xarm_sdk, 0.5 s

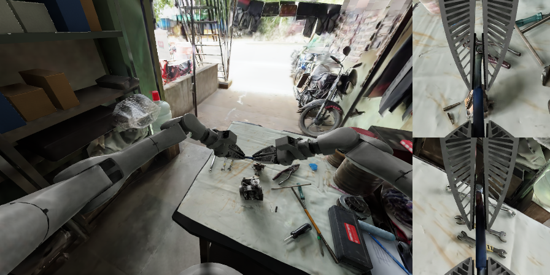R 584 -220 137, 44 63 -64, 89 -18 42, 10. L 597 -156 135, 15 -75 -64, -89 18 -43, 11. Base. Camera 53 26 649, 81 -1 -59, -1 -100 0
right.set_servo_cartesian([583.9, -219.7, 137.3, 146.5, -39.7, 101.3])
right.set_gripper_position(74)
left.set_servo_cartesian([597.2, -156.0, 134.8, -146.4, -39.6, -124.7])
left.set_gripper_position(79)
base.move(0.0, 0.0, 0.0)

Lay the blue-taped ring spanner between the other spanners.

right.set_servo_cartesian([582.5, -221.5, 136.8, 146.7, -39.5, 101.2])
right.set_gripper_position(215)
left.set_servo_cartesian([600.6, -145.1, 135.5, -146.2, -39.7, -125.0])
left.set_gripper_position(0)
